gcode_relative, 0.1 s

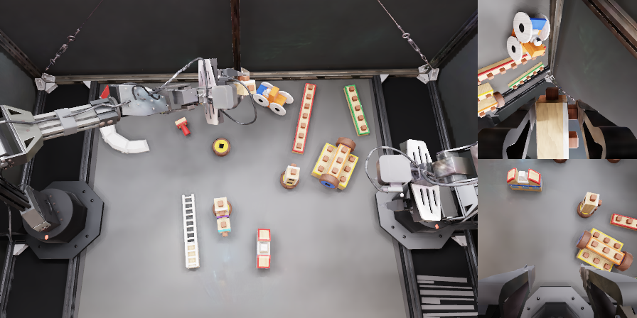R 3 -294 235, 0 43 -90, 100 0 0, 50. L 291 -12 181, 40 -80 -44, 81 8 58, 42. Camera -146 0 925, 31 0 -95, -3 -100 -1

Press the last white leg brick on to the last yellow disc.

T1 G91 G1 X0.0 Y0.0 Z0.0 A0.0 B0.0 C0.0 S51.4
T2 G91 G1 X-5.7 Y2.7 Z-13.1 A-1.6 B2.3 C-2.1 S0.0
